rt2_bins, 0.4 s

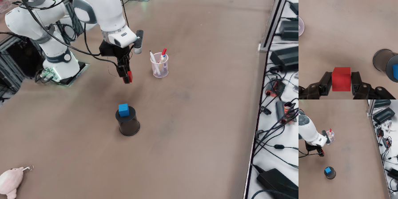R 458 -61 153, 3 -2 -100, 37 -93 2, 35. Camera 878 -596 738, -35 57 -74, 91 41 -12

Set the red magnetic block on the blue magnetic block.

0 153 54 142 129 128 142 254
